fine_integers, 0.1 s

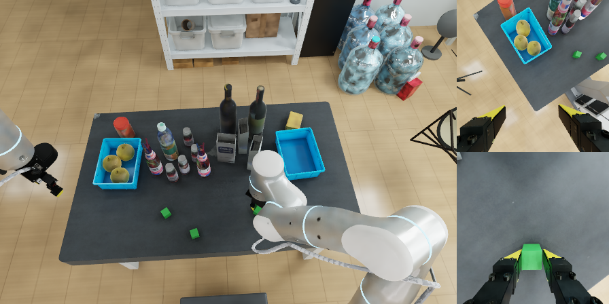R 487 -158 25, 0 0 -100, -60 -80 0, 31. L 501 547 316, 0 1 -100, -54 -84 0, 81. Camera 95 -17 1204, 50 -2 -87, -4 -100 0
48740,-15828,2536,-29767,9965,39,3077,50123,54734,31564,-30113,8766,23,8074

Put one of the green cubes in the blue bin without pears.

48738,-15829,2535,-29759,9970,27,1435,50127,54743,31581,-30115,8774,16,8031
